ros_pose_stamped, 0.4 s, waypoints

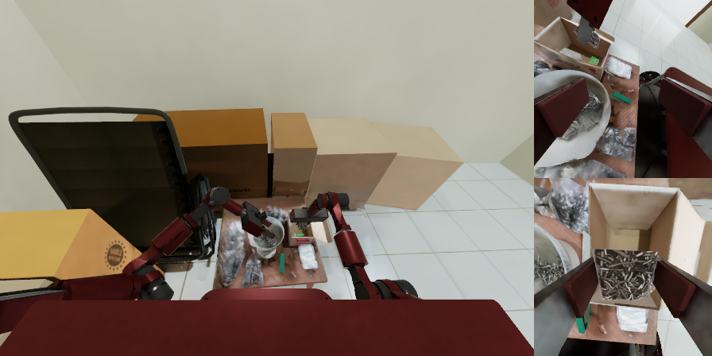R 597 -185 129, 27 9 -96, 8 -99 -8, 52. L 500 -16 226, -13 -74 -66, -90 -20 39, 73. Base. Camera 93 0 949, 71 0 -70, 0 -100 0
right_pose: {position: {x: 0.5968, y: -0.1846, z: 0.1290}, orientation: {x: -0.989, y: -0.033, z: -0.137, w: 0.043}}
right_gripper: {position: 0.0525}
left_pose: {position: {x: 0.4997, y: -0.0157, z: 0.2259}, orientation: {x: 0.754, y: -0.511, z: 0.171, w: 0.376}}
left_gripper: {position: 0.0731}
base: {forward: 0.0000, left: 0.0000, turn_left: 0.000}

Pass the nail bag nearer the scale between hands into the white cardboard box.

right_pose: {position: {x: 0.6012, y: -0.1848, z: 0.0969}, orientation: {x: -0.995, y: 0.005, z: -0.100, w: 0.008}}
right_gripper: {position: 0.0472}
left_pose: {position: {x: 0.5057, y: 0.0044, z: 0.2281}, orientation: {x: 0.717, y: -0.605, z: 0.201, w: 0.282}}
left_gripper: {position: 0.0723}
base: {forward: -0.0001, left: -0.0001, turn_left: 0.000}
